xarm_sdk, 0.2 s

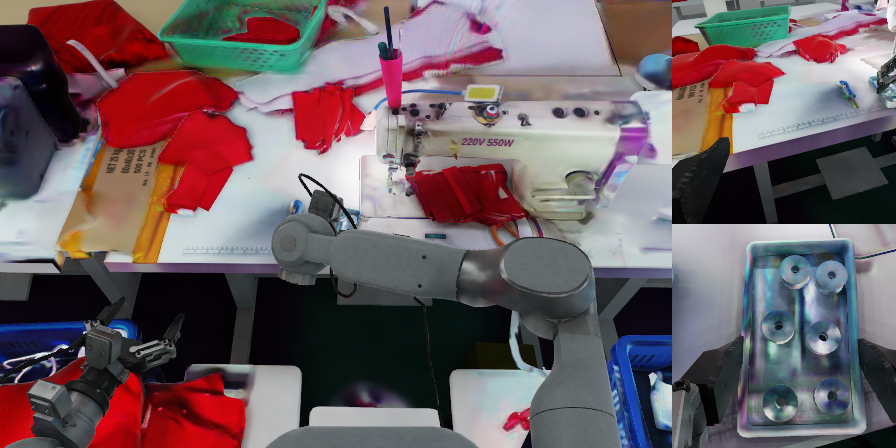R 646 46 12, 54 -15 -83, -26 -97 0, 71. L 418 330 155, 92 -26 -28, -27 -96 2, 100. Camera 14 12 990, 56 3 -83, 2 -100 -2
right.set_servo_cartesian([646.1, 46.2, 12.1, 179.9, -34.4, -14.9])
right.set_gripper_position(603)
left.set_servo_cartesian([418.1, 329.9, 154.7, 175.7, -73.8, -11.4])
left.set_gripper_position(850)

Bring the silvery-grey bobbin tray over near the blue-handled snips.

right.set_servo_cartesian([645.8, 49.8, 11.0, 180.0, -34.3, -14.9])
right.set_gripper_position(462)
